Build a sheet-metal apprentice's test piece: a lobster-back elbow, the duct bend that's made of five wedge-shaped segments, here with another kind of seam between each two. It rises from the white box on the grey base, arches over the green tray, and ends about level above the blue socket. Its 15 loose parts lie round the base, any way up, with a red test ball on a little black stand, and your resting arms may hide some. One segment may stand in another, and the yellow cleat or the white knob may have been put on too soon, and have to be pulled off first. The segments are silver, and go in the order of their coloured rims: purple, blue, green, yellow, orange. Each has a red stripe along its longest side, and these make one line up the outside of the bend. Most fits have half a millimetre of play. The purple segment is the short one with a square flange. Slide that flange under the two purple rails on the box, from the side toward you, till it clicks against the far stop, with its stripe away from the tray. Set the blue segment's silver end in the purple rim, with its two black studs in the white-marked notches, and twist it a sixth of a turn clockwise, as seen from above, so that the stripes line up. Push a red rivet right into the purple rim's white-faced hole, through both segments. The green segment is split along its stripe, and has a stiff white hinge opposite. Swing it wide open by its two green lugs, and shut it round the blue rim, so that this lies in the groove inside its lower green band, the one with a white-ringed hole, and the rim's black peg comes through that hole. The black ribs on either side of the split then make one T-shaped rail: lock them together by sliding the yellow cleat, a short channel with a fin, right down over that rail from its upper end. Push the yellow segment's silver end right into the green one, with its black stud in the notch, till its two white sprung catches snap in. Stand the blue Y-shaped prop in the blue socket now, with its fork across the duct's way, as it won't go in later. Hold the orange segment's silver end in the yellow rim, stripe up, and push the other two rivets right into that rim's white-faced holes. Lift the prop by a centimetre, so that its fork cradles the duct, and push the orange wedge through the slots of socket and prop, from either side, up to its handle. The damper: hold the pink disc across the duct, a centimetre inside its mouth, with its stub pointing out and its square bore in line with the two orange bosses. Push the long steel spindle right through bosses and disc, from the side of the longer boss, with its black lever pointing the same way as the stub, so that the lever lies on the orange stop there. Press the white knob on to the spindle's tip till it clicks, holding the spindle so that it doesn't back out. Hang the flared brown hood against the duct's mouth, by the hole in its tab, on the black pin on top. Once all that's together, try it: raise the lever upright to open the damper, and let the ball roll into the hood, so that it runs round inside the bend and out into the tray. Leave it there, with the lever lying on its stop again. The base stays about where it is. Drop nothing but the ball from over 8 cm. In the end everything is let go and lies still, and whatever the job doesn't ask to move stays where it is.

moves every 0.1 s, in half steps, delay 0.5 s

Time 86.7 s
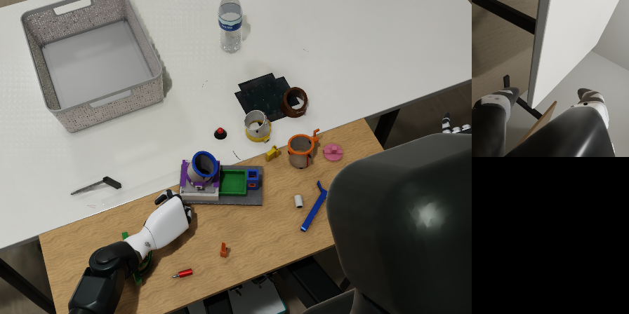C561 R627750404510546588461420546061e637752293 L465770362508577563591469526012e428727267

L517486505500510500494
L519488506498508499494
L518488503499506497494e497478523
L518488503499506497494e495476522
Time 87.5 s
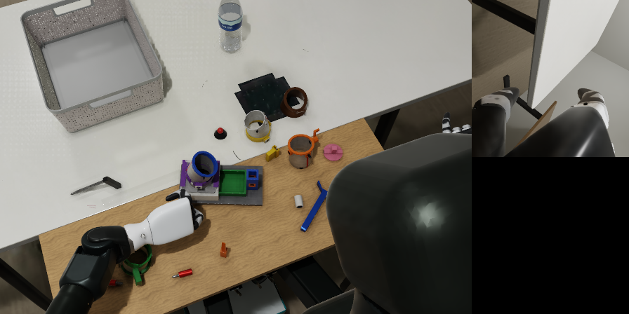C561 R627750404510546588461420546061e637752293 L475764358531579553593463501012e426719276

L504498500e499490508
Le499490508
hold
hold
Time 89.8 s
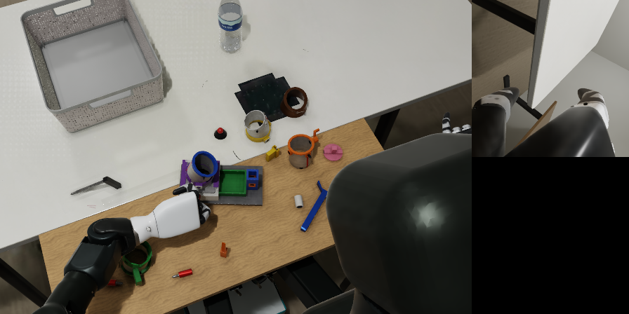C561 R627750404510546588461420546062e637752293 L478762361534577553592462496012e426716281

hold
L501502503
L502500505
L502500505
L502500505500502500494
L501502507
L501502507497502501494e502488516
L501500507e501486518
L501500507
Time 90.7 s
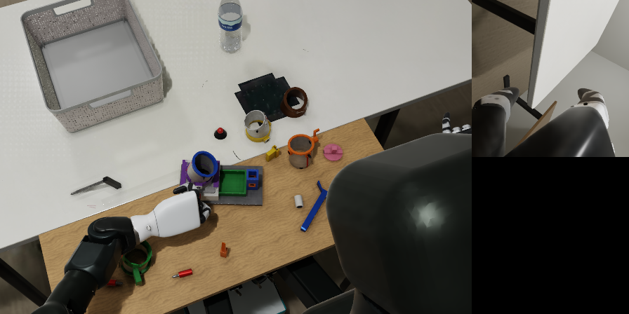C561 R627750404510546588461420546062e637752293 L479762361535577553592462496012e427716282

L500500500
L500500500
hold
hold
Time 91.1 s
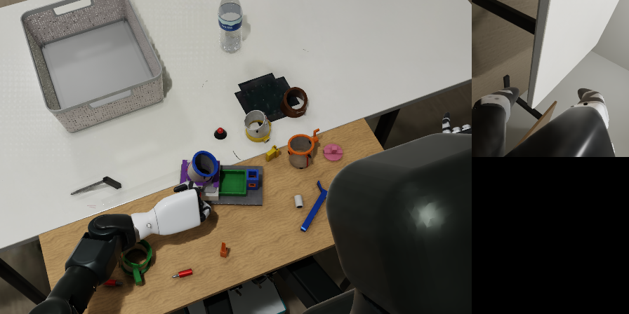C561 R627750404510546588461420546062e637752293 L479763362535578552592462494012e427715284

hold
hold
L499500502
L500500504
L500500506
L500500506
L500500504
L501500503
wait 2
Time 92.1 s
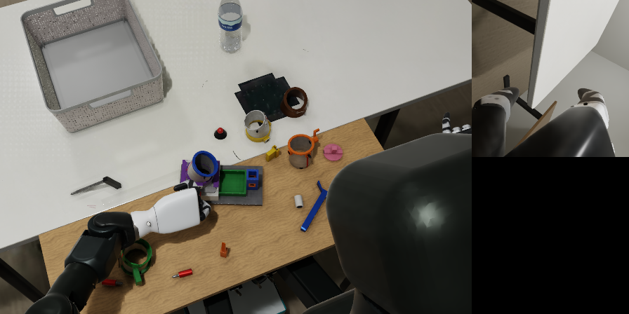C561 R627750404510546588461420546062e637752293 L478763362535578552592462494012e427714285

L501498507
L502496512
L504496512502498501494
L502496512
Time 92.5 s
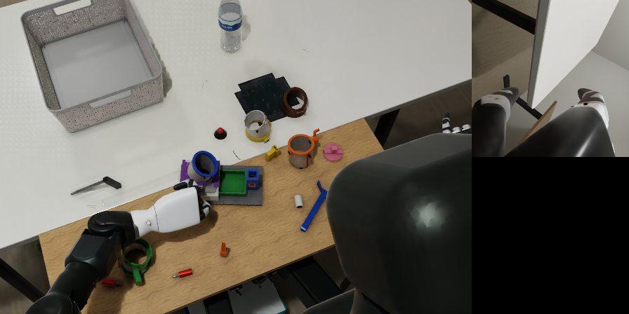C561 R627750404510546588461420546062e637752293 L478763363535578552592462494012e427714285

L502496512
L502498512
L503498510
L500500500
hold
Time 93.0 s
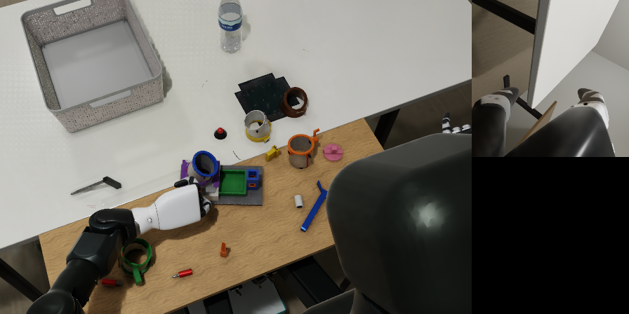C561 R627750404510546588461420546062e637752293 L479763365534578552593463495012e428714286

hold
hold
L497500503500508500494
L495498502498516499494
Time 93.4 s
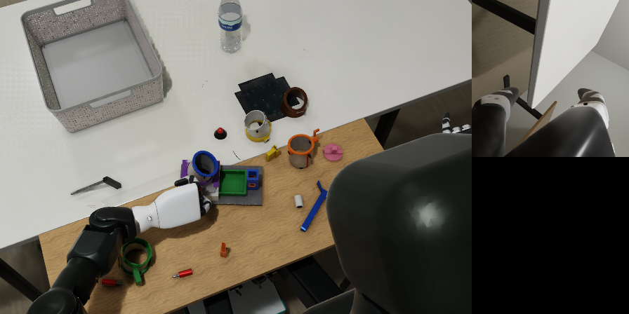C561 R627750404510546588461420546062e637752293 L479763365535578552593463495012e428714287

L498498506504510500494
L501500509513500501494
L502502505513490501494
L503502503509484499494
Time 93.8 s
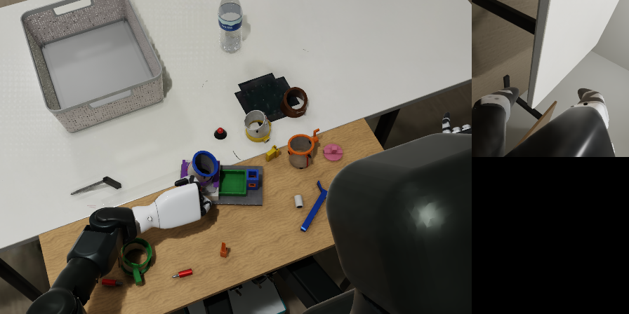C561 R627750404510546588461420546062e637752293 L479763365535578552592462494012e428714287

L503500499502484501494
L503500499496484500494
L501498498489488500494
L501496498485494500494
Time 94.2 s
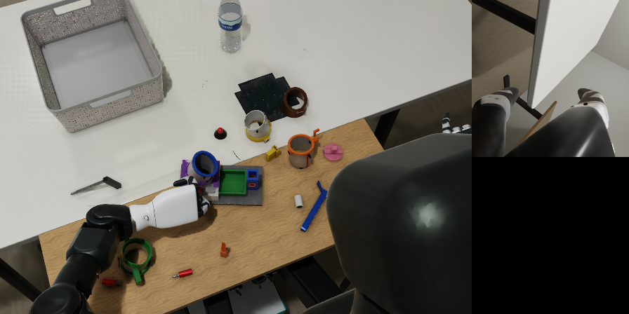C561 R627750404510546588461420546062e637752293 L478763365538576552592462489012e429715288

L498496499485504500494e496472520
L495494502487510501494e500468530
L494496504495516502494
L493496506499516502494
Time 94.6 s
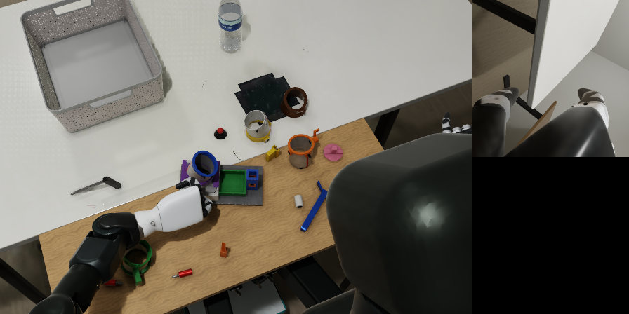C561 R627750404510546588461420546062e637752293 L479763365532576556593463498012e428716285

L495500507506514500494
L496500509513510501494
L500502506511498500494
L503502503504486500494
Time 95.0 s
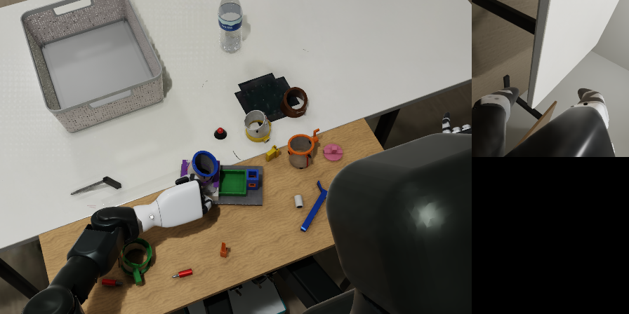C561 R627750404510546588461420546062e637752293 L479762365534581548592462499012e428712288

L503500503502486501494
L500500500502494501494
hold
hold
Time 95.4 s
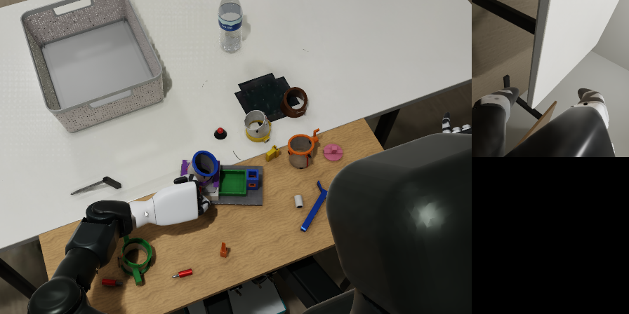C561 R627750404510546588461420546062e637752293 L479763365538579548592462490012e429712290

hold
L498498504
L500500500
hold
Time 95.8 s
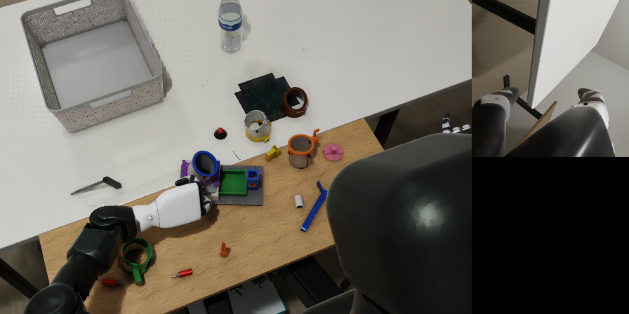C561 R627750404510546588461420546062e637752293 L479763365535579551593463494012e428713288

hold
hold
hold
hold
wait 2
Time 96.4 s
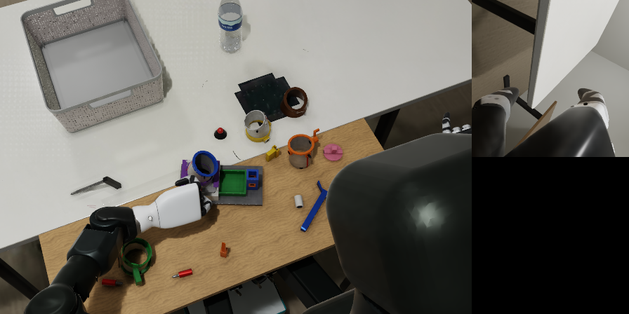C561 R627750404510546588461420546062e637752293 L479763365535578551593463494012e428713288

L499500502500500500519
L499500502500500500519
L500500500500500500513
L502500496498502499505
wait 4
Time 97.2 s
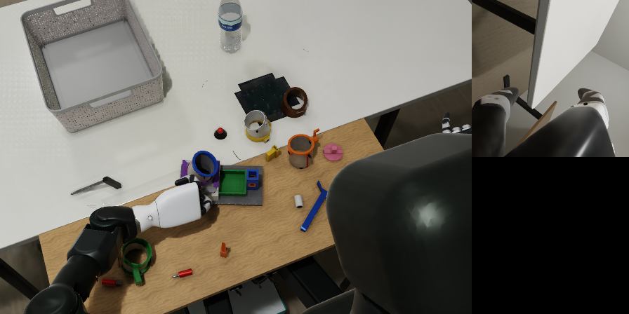C561 R627750404510546588461420546062e637752293 L479763366534578552593463495016e428713288

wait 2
R474490489494496508515 L502510490
R446480480490492520515 L505520478
R439474479492490520509 L505522476
R437476479492488520500 L504518474501496498500
R434478477488488523500 L500512474502494496500
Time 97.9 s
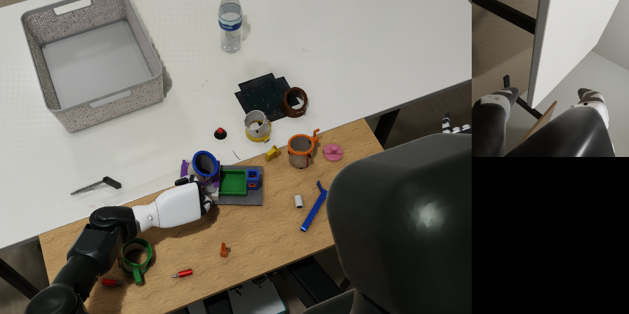C561 R627750404510546588461420546062e637752293 L479762366535578552593462494016e428713288

R439478479490488520500 L497508475502494496500
R437480479492488520500 L487496484504486491500
R432484476489486521500 L482482491507480483500
R436486478490488520500 L480482492506480485500
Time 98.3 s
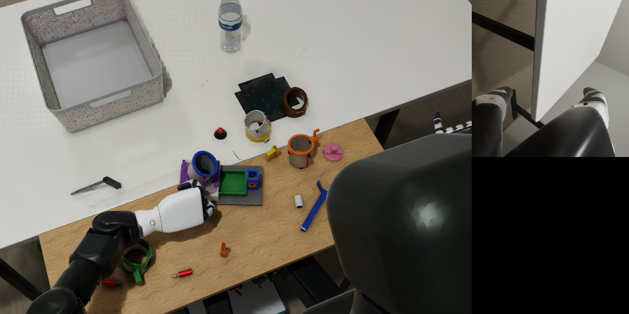C561 R617748401499553585469419551073e637753293 L481765363535578552592462494017e428715286

R436486478490486520500 L476484490504478484500
R428488475487486521500 L471480490505476483500
R436488478490486520500 L471482490504478484500
R433486479490486520500 L466486488503476486500
